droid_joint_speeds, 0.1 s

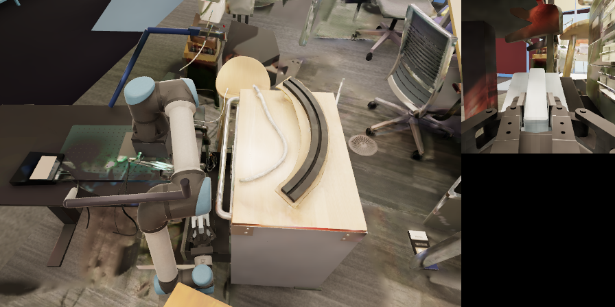R joints -257 11 59 -62 -86 180, 212 -255 384, -16 98 14, 99 16 0, 21. Camera 378 -837 1631, -3 62 -78, 100 5 0

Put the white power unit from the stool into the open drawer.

[0.21, -0.04, 0.46, -0.68, 0.07, 0.01, 1.00]
